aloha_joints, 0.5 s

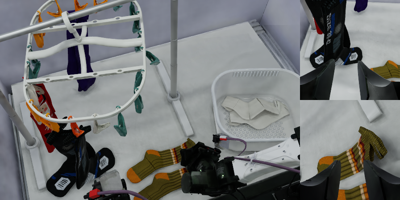R joints 74 106 62 -26 65 105, 239 23 83, 91 -11 -40, -33 -77 -55, 34. L joints -10 14 50 -45 -13 -2, 159 313 306, 99 6 -13, 6 -100 0, 35. Camera -130 296 1097, 51 -18 -84, -34 -94 0
[-0.181, 0.237, 0.871, -0.780, -0.235, -0.041, 0.41, 1.298, 1.859, 1.084, -0.449, 1.127, 1.826, 0.40]

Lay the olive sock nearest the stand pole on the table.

[-0.182, 0.237, 0.871, -0.780, -0.236, -0.041, 0.42, 1.257, 1.504, 0.955, -0.274, 1.012, 1.159, 0.41]
